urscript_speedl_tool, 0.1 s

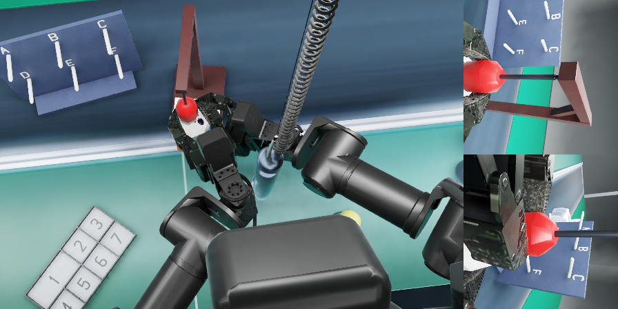R -105 1062 396, -88 34 34, 36 -1 93, 80. L -91 987 393, -42 33 85, 90 0 44, 40. Camera 1217, 0 96 29, 100 0 0

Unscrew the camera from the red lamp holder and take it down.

speedl(in_tool([0.000, -0.009, 0.001, 0.04, 0.00, -0.01]), a=5) # right
rq_move(78) # right
speedl(in_tool([0.000, 0.000, 0.000, 0.00, 0.00, 0.00]), a=5) # left
rq_move(182) # left
